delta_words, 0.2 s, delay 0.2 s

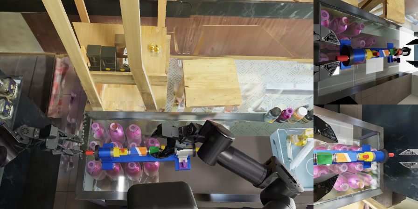R 8 1164 300, -63 77 -1, -1 0 100, 69. L -307 1191 302, 71 71 -1, -1 0 -100, 35. Camera 1342, 2 92 39, 100 -2 0

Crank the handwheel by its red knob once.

R left 102 down 19 near 7 ccw 1 tipright 2 open 1 L tipaway 0 open 1
